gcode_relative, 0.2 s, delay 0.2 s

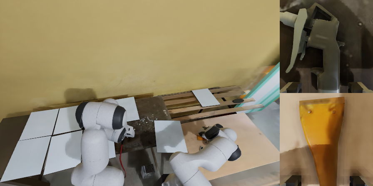R 420 -712 -221, -1 0 -100, 95 -32 -1, 57. L 355 158 15, 0 0 -100, -15 -99 0, 56. Camera -110 48 1088, 67 -3 -74, -1 -100 3

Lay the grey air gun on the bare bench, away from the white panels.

T1 G91 G1 X-0.1 Y-0.2 Z10.7 A0.0 B0.0 C0.0 S56.9
T2 G91 G1 X0.2 Y0.0 Z-0.1 A0.1 B0.5 C0.0 S13.9
